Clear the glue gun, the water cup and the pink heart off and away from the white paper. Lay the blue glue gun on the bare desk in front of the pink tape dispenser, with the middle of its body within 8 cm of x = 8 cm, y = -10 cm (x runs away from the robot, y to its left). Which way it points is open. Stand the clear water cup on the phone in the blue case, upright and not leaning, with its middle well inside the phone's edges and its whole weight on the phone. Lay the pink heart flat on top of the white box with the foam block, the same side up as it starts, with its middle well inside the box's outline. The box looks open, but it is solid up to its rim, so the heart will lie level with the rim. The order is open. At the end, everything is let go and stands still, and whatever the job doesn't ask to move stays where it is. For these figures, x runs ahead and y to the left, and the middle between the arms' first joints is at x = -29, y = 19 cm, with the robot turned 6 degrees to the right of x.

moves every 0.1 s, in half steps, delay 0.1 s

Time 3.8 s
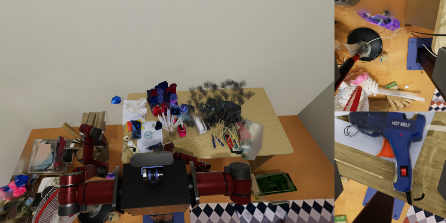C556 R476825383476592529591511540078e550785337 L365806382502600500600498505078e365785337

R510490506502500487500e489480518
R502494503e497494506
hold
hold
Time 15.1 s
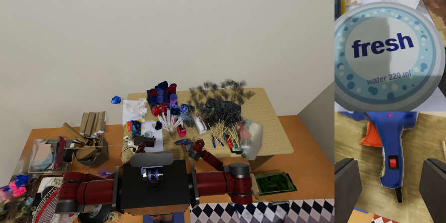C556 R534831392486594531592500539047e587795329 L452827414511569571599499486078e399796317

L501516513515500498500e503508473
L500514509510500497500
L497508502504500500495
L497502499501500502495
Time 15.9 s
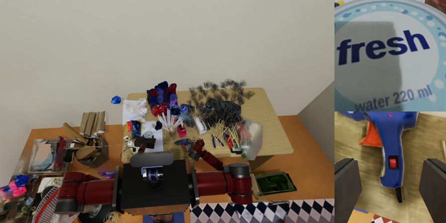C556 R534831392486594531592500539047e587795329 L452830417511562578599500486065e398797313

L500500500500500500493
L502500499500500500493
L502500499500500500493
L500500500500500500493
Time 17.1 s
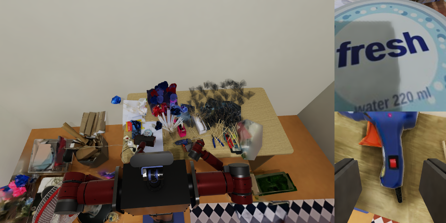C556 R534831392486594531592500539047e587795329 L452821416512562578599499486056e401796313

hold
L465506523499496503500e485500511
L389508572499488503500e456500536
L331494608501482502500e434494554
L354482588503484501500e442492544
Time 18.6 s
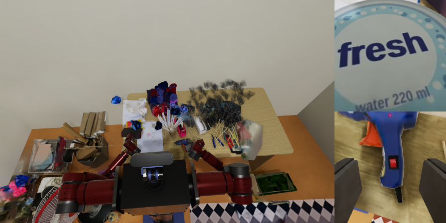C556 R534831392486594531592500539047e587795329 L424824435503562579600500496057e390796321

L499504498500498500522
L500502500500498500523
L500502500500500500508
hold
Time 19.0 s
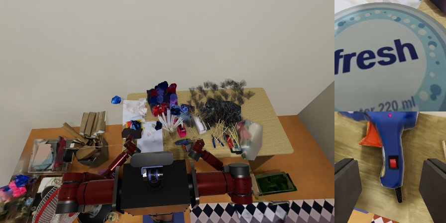C556 R534831392486594531592500539047e587795329 L424825435503562579600500496078e390796321

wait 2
L499486478
L499472457
L502484460
L501498469
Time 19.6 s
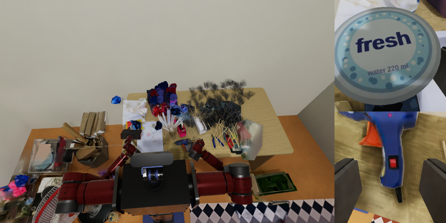C556 R534831392486594531592500539047e587795329 L423822429502562579600500497078e390797317

L499502470
L500502472
L500502477
L501476449499500498495
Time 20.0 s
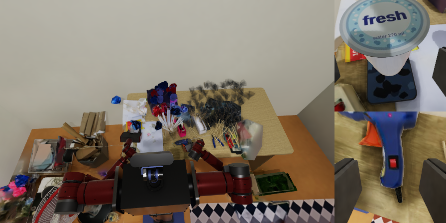C556 R534831392486594531592500539047e587795329 L423822424503562579600500497078e389799312

L499450418500500500495
L501472446500502500493
L504498486499502498493
L500500500500500500493
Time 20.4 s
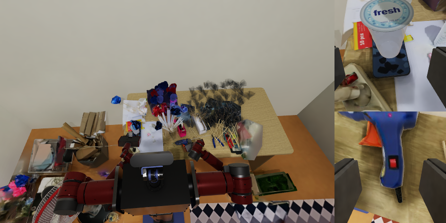C556 R534831392486594531592500539047e587795329 L423815412503562579600500496068e389801305

L500500500500500500493
L502500499500500500493
L502500499500500500493
L502500499500500500493
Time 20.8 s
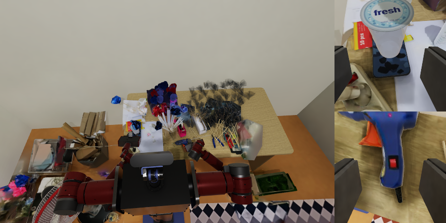C556 R534831392486594531592500539047e587795329 L422815412503562579600500496056e389801305

L500500500500500500493
L500500500500500500494
hold
hold
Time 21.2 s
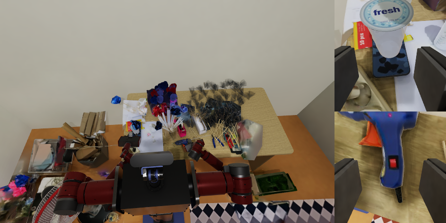C556 R534831392486594531592500539047e587795329 L423815412503562579600500496046e389801305

hold
L506502503e499500503
L522508510502500499500e501498511
L541516520e503494521
L555526528503502498500e506492531
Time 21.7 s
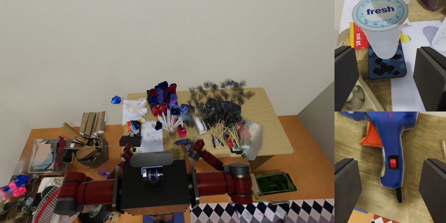C556 R534831392486594531592500539047e587795329 L426817414503561579600500497046e390801307

L565530532506504499500e507488537
L566538531e509486543
L565542532503504501500e511482547
L559542531504506500500e508482546
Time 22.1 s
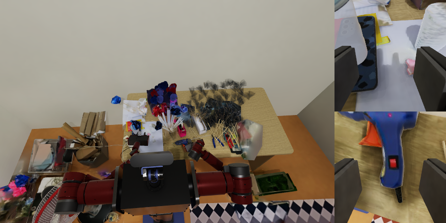C556 R534831392486594531592500539047e587795329 L440825420505559581600499495046e391798315

L547546526e509480543
L536544523502504503500e508480539
L524536518e507482533
L514528513e505486525
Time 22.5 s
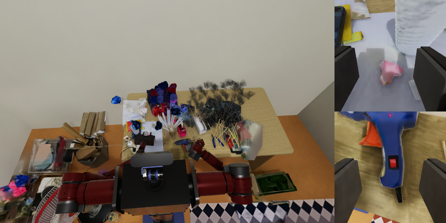C556 R534831392486594531592500539047e587795329 L449835426507558581600499492046e393794323

L508516509e503492514
L503504505e503496505
hold
hold
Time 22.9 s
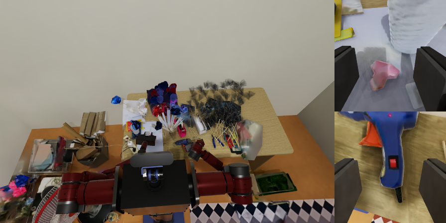C556 R534831392486594531592500539047e587795329 L451838427507558581600500491046e394792326

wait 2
L498502501500496500500e505498501
L494510506503488501500e519492505
L493514508508480502500e534486508
L499514505512480500500e542480508
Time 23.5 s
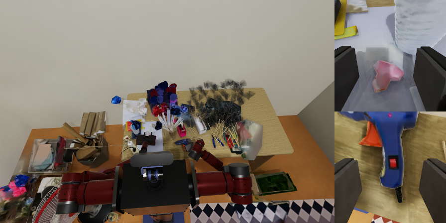C556 R534831392486594531592500539047e587795329 L450840428501556583600500498046e397791327

L506508503511484499500e539482508
L507504500506490499500e528486505
L506500499e511494503
hold
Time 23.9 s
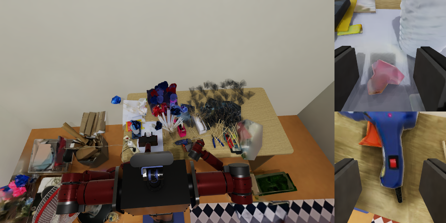C556 R534831392486594531592500539047e587795329 L450841429493550586600499509046e403788328

hold
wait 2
L501502502
L501504502
hold
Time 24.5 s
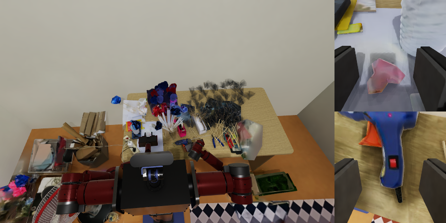C556 R534831392486594531592500539047e587795329 L450842429493550586600499509046e404788329

L500502500
L500504500
L500504500
L500504500e508500491
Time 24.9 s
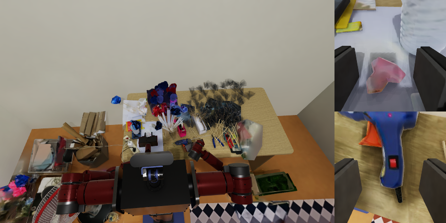C556 R534831392486594531592500539047e587795329 L450843429493550586600499509046e404788329

L500504500e508500491
L501508497
L500500500
L500500500
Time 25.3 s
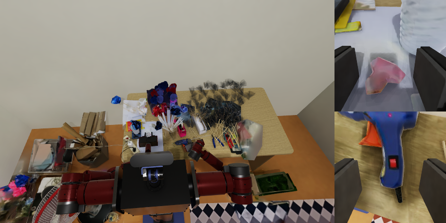C556 R534831392486594531592500539047e587795329 L450843429493550586600499509046e405788328

hold
L500500500
L500498500
hold
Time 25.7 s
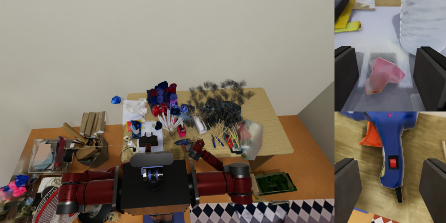C556 R534831392486594531592500539047e587795329 L450843429493550586600499509046e405788328

L499500498500500500495
L499500498500500500495
L499502498500500500495
L500502500500500500495
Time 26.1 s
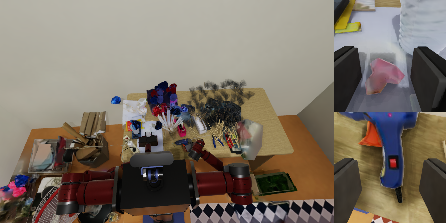C556 R534831392486594531592500539047e587795329 L450842429493550586600499509040e405788328

L500502500500500500495
L500500500500500500495
L500500500500500500495
L500500500500500500495
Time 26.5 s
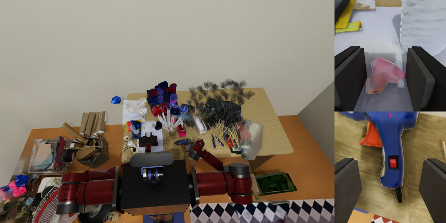C556 R534831392486594531592500539047e587795329 L450843429493550586600499509031e405788328

L500500500500500500495
L500500500500500500495
L500500500500500500495
L502466476500500500509
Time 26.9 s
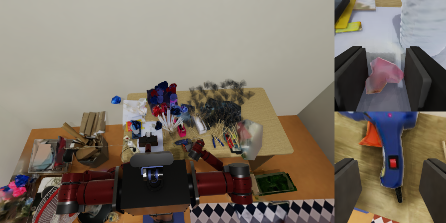C556 R534831392486594531592500539047e587795329 L450843429493550586600499509030e405788327

L503430450
L504464463
L503498489
hold
